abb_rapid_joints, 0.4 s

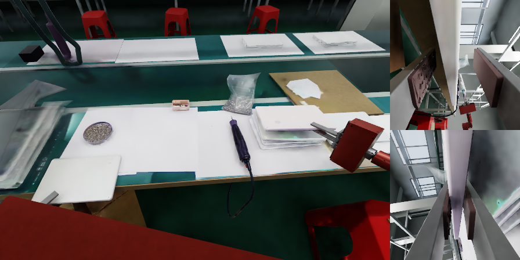R joints 136 -49 -131 -59 130 39 14, 657 -333 102, 71 67 -21, -20 -9 -97, 10. L joints -57 -95 23 -90 -118 93 16, 248 499 8, 94 -34 0, 0 0 100, 37. Torso joints 588. Base. Head 11 49. Camera 109 11 612, 65 13 -75, 20 -98 0
T_ROB_R: MoveAbsJ [135.8,-48.8,-131.0,-59.1,129.8,39.1,13.6], vmax, fine, tool0;
T_ROB_R: g_MoveTo 9.8;
T_ROB_L: MoveAbsJ [-57.4,-95.3,22.7,-90.3,-118.1,92.7,16.0], vmax, fine, tool0;
T_ROB_L: g_MoveTo 37.3;
Set_torso [588.3];
Set_base [0.0,0.0,0.0];
Set_head [10.9,48.7];

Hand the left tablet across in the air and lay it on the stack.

T_ROB_R: MoveAbsJ [135.4,-50.5,-130.5,-55.4,131.3,40.1,9.7], vmax, fine, tool0;
T_ROB_R: g_MoveTo 0.0;
T_ROB_L: MoveAbsJ [-57.4,-95.2,22.8,-90.1,-117.9,92.5,16.0], vmax, fine, tool0;
T_ROB_L: g_MoveTo 0.0;
